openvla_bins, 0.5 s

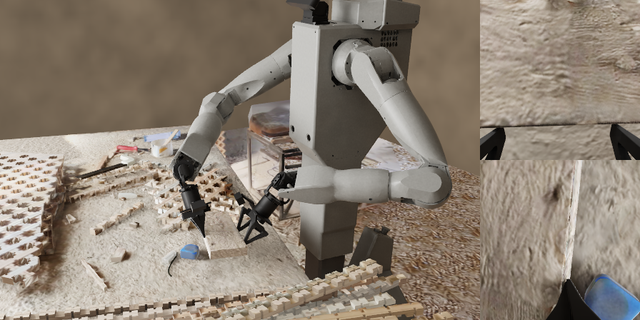R -116 233 1689, 32 95 -7, -93 29 -24, 0. L 11 238 1719, -63 77 12, -21 -31 93, 89. Base. Head 0 58. Camera 885, 0 -94 -34

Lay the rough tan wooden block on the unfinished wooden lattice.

116 111 176 127 152 135 0 118 114 164 130 151 135 253 128 128 127 128 128
